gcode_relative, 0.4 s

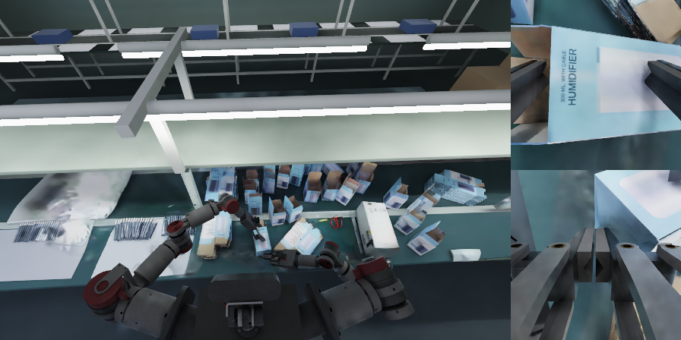R 258 -78 51, 29 72 -64, 93 -37 0, 2. L 381 -68 68, -17 -53 -83, -95 -13 28, 82. Camera -96 -27 1210, 65 -1 -76, -3 -100 -1

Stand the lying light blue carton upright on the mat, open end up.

T1 G91 G1 X3.0 Y-0.9 Z-1.9 A0.0 B0.0 C0.0 S0.7
T2 G91 G1 X0.0 Y0.0 Z0.0 A0.0 B0.0 C0.0 S82.3
